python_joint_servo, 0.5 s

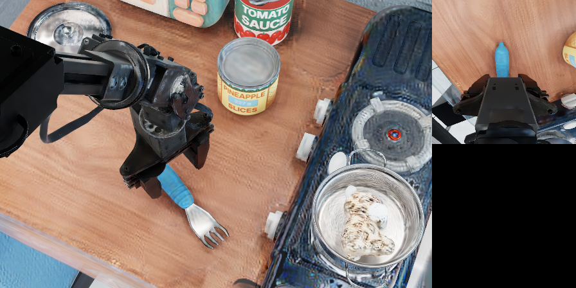R joints 2 16 38 3 35 -68, 268 6 43, 1 -1 -100, 92 -40 1, 42. Camera 22 -177 666, 41 22 -88, 47 -88 0
arm.servo_j([0.036, 0.278, 0.657, 0.057, 0.604, -1.183])
arm.gripper.move(0.042)

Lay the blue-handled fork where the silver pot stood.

arm.servo_j([0.036, 0.389, 0.649, 0.073, 0.505, -1.198])
arm.gripper.move(0.043)
